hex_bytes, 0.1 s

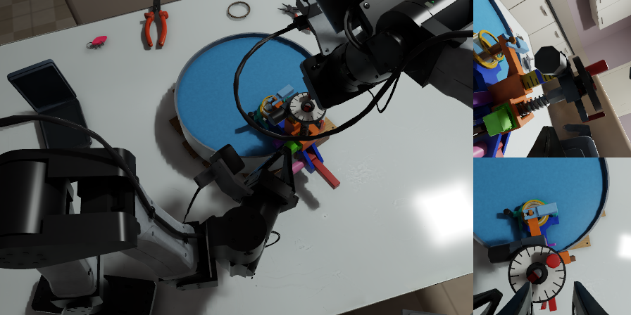R 88 494 377, -22 87 43, 89 0 45, 29. L 31 589 315, 40 5 92, 44 -89 -14, 0. Camera 737, -6 88 47, 100 7 0

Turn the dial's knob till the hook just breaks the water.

8047FF7FE800800800B5B80C7FB80180B801811FFF
